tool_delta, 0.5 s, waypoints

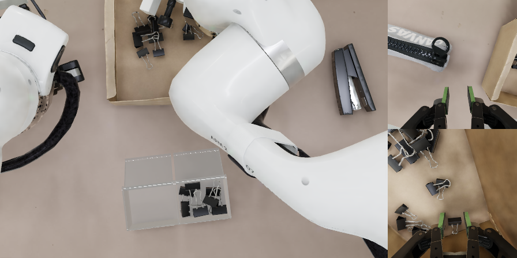R 68 788 187, 11 99 5, 33 -8 94, 32. L -201 672 80, -7 98 17, 94 1 34, 36. Camera 805, 1 100 3, 100 -1 0

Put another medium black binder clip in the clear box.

R499500474500500500468 L500500500500500500501
